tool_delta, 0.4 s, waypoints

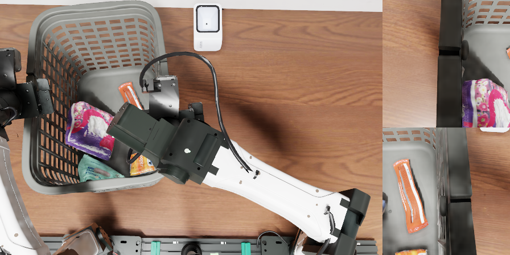R -41 611 255, -9 72 69, 99 -1 14, 94. L -335 610 295, -8 79 61, 99 0 13, 93. Camera 898, 2 94 34, 100 -2 0

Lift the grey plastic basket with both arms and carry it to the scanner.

R482506514499497500450 L496502532500497499450
